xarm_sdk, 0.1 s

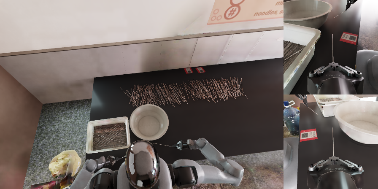R 295 -292 81, 22 72 -66, 96 -28 1, 1. L 239 205 76, 25 -71 -66, -94 -33 0, 1. Camera -87 -3 1543, 57 -3 -82, -10 -99 -3
right.set_servo_cartesian([295.3, -291.9, 81.0, 179.5, -48.6, 74.0])
right.set_gripper_position(9)
left.set_servo_cartesian([238.6, 205.1, 76.1, 179.6, -48.4, -70.2])
left.set_gripper_position(8)

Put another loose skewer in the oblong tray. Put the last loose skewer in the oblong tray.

right.set_servo_cartesian([294.7, -285.2, 81.6, 180.3, -48.8, 73.8])
right.set_gripper_position(0)
left.set_servo_cartesian([240.3, 205.9, 82.5, 179.2, -48.9, -70.9])
left.set_gripper_position(0)
